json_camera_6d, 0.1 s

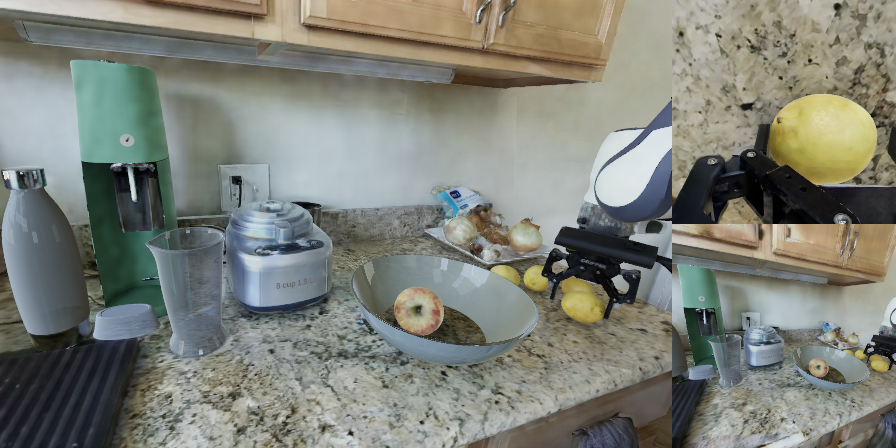R 488 168 667, -5 94 32, -73 -26 64, 85. Camera 370, 5 -95 -32
{"arm": {"position": [0.488, 0.168, 0.667], "rotation": [-0.686, 0.204, -0.698, -0.725, -0.258, 0.638], "gripper": 0.085}}

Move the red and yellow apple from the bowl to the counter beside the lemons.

{"arm": {"position": [0.476, 0.112, 0.642], "rotation": [-0.673, 0.207, -0.710, -0.738, -0.244, 0.629], "gripper": 0.086}}
